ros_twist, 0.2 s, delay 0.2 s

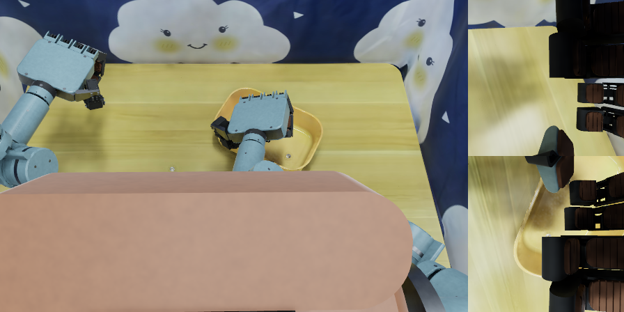R 429 -79 93, -21 -19 -96, -82 57 7, 7, tips -69 -82 98, -69 -100 105, -44 -103 97, -14 -82 62, 5 -92 52. L 508 274 167, 2 15 -99, 100 9 4, 21, tips -72 82 101, -70 109 105, -48 122 106, -12 82 60, 8 91 52. Camera 8 -14 846, 44 -2 -90, -1 -100 1

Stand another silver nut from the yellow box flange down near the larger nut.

right_twist: {linear: {x: -0.022, y: 0.054, z: -0.001}, angular: {x: 0.08, y: 0.06, z: 0.29}}
right_gripper: {position: 0.005}
right_thumb: {thumb_x: 0.000, thumb_y: 0.000, thumb_z: 0.000}
right_index: {index_x: 0.000, index_y: 0.000, index_z: 0.000}
right_middle: {middle_x: 0.000, middle_y: 0.000, middle_z: 0.000}
right_ring: {ring_x: 0.000, ring_y: 0.000, ring_z: 0.000}
right_little: {little_x: 0.000, little_y: 0.000, little_z: 0.000}
left_twist: {linear: {x: 0.000, y: 0.000, z: 0.000}, angular: {x: 0.00, y: 0.00, z: 0.00}}
left_gripper: {position: 0.021}
left_thumb: {thumb_x: 0.000, thumb_y: 0.000, thumb_z: 0.000}
left_index: {index_x: 0.000, index_y: 0.000, index_z: 0.000}
left_middle: {middle_x: 0.000, middle_y: 0.000, middle_z: 0.000}
left_ring: {ring_x: 0.000, ring_y: 0.000, ring_z: 0.000}
left_little: {little_x: 0.000, little_y: 0.000, little_z: 0.000}
